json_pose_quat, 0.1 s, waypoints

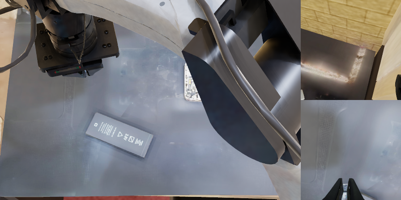R 334 -12 60, -3 -2 -100, -11 -99 2, 7. L 273 279 292, 81 1 -59, 3 -100 2, 98. Camera 32 -5 700, 33 -12 -94, -32 -95 1
{"right": {"position": [0.334, -0.012, 0.060], "rotation": [0.011, 0.998, -0.053, -0.012], "gripper": 0.007}, "left": {"position": [0.273, 0.279, 0.292], "rotation": [0.004, 0.890, 0.018, 0.455], "gripper": 0.098}}

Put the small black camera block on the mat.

{"right": {"position": [0.340, 0.011, 0.069], "rotation": [-0.003, 0.942, -0.334, -0.008], "gripper": 0.001}, "left": {"position": [0.274, 0.279, 0.293], "rotation": [0.004, 0.890, 0.017, 0.456]}}
